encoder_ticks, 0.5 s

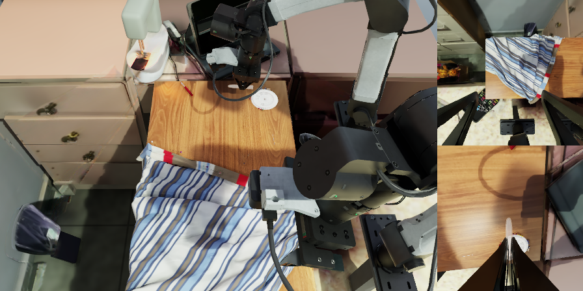R joints -20 97 67 -53 0 -14, 303 -280 70, 11 -3 -99, -10 -99 2, 7. L joints 13 77 98 -84 7 10, 274 212 307, 47 -1 -88, 1 -100 1, 98. Camera 368 405 797, 0 -56 -83, -100 0 0
1818,3151,2810,1440,2043,1885,7,2192,2919,3162,1095,2123,2166,98

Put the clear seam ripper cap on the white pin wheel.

1688,3065,2601,1555,2004,1692,0,2192,2919,3162,1095,2123,2166,98
